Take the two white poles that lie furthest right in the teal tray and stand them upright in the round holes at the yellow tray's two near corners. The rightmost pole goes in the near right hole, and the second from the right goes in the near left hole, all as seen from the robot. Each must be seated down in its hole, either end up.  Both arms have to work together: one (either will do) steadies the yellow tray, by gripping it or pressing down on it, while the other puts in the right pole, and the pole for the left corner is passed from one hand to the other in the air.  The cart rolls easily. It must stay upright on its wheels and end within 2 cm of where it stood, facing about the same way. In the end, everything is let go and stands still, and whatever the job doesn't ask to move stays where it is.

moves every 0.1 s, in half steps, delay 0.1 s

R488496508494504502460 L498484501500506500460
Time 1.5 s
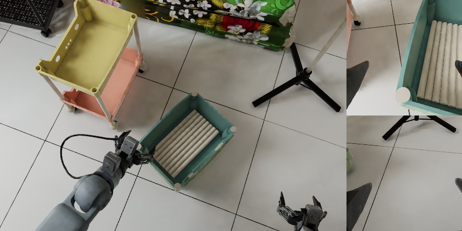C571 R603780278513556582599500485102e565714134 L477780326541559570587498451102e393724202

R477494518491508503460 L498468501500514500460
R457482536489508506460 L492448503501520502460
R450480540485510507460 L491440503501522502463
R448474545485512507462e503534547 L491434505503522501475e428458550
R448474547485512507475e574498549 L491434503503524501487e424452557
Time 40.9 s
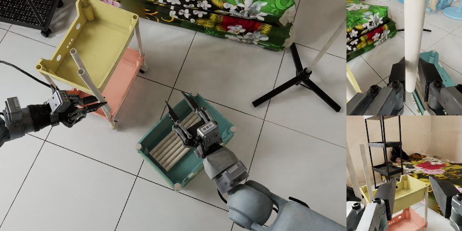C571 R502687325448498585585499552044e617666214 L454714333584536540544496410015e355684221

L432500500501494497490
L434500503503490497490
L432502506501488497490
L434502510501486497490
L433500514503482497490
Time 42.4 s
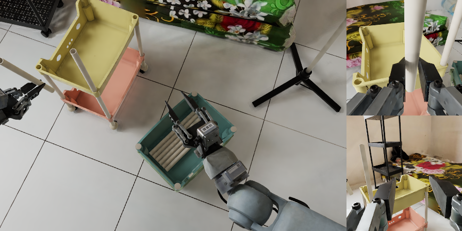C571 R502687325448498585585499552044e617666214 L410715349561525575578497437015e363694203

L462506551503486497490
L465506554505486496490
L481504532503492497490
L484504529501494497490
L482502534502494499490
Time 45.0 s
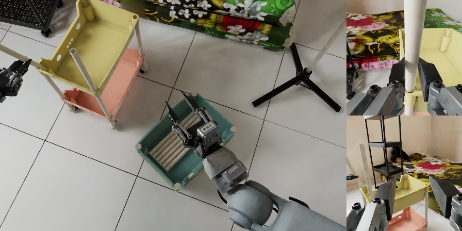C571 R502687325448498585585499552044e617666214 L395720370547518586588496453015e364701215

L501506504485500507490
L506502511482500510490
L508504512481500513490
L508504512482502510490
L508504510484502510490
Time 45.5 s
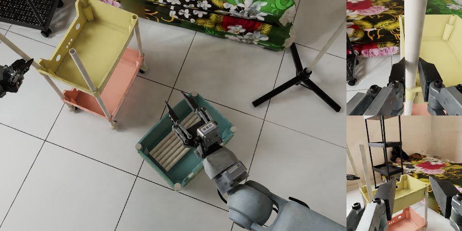C571 R502687325448498585585499552044e617666214 L396723372545533583588496454015e361697219

L504504507488500508490
L504508505493500504490
L503510503496500501490
L503514501496500501490
L501508502
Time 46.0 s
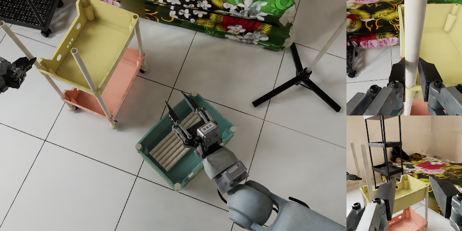C571 R502687325448498585585499552044e617666214 L397724373544541580589496454015e359693223

L500506500
L499506498
L499506498
L499506498
L499506498
L499506498
L499504498
L500504500
L500504500
L499504498
L499504498
L499504498
L499504498
L499504498
L499504498
L499504498
L499504498
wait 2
L498504501498500501531
L498504501498500501531
L498500501500500500526
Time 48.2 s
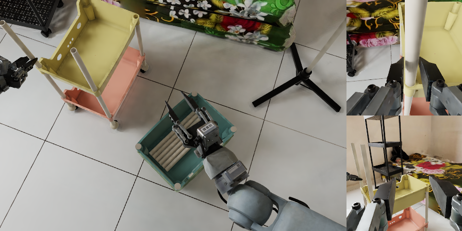C571 R502687325448498585585499552044e617666214 L397726373543543579589496454028e358693223

L501488504504500501508
L501486504
L503486503
L504486505
L502486506
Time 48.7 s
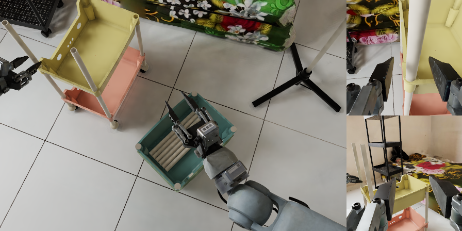C571 R502687325448498585585499552044e617666214 L397727373543544579589496454045e358693222

L496474493
L489460479
L480444467
L476436460
L475434456
L475434456e495470455
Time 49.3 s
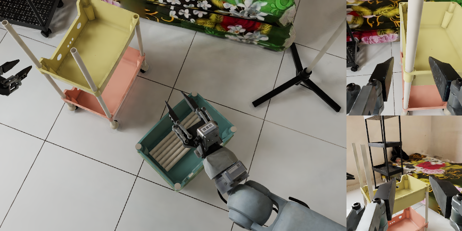C571 R502687325448498585585499552044e617666214 L393719364543544579589495454045e359692215

L486454477e494472475
L496474495
L503486503
L504484505
L504486505
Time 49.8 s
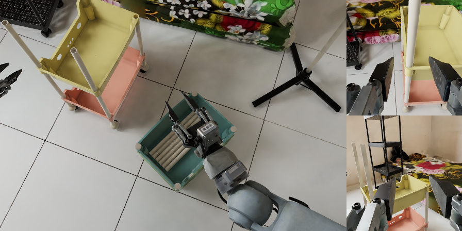C571 R502687325448498585585499552044e617666214 L390714360543544579589496454045e358688210

L504486505
L504484505
L504484505
L504486505
L504486505
L504486505
L504484505
L504484505
L503488503
L503488503
L503488503
L503492501
L501496502
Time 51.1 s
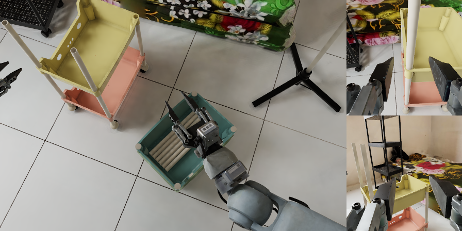C571 R502687325448498585585499552044e617666214 L390713360543543580589496454045e358688210

hold
hold
hold
hold
hold
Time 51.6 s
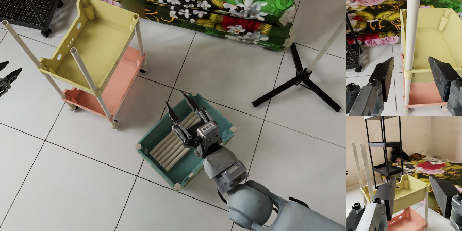C571 R502687325448498585585499552044e617666214 L390713360543543580589496454045e358688210

hold
hold
hold
hold
hold
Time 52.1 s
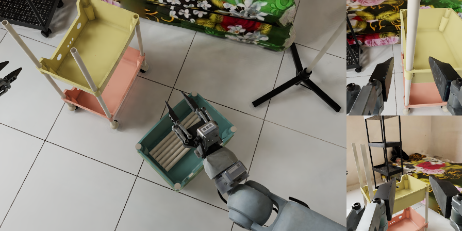C571 R502687325448498585585499552044e617666214 L390712360543542580589496454045e358688210

hold
hold
hold
hold
hold
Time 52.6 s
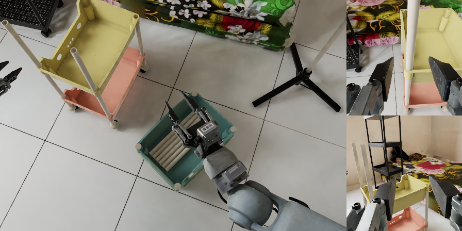C571 R502687325448498585585499552044e617666214 L390712360543542580589496454045e358688210

done
